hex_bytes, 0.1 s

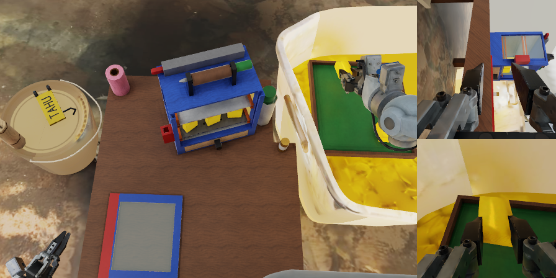R 377 856 580, -12 59 80, 99 0 15, 26. L -369 962 147, 49 0 87, 1 -100 0, 29. Camera 969, 0 92 40, 100 0 0

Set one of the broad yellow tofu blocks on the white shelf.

800800800800800800C1680380C801800800800B4C
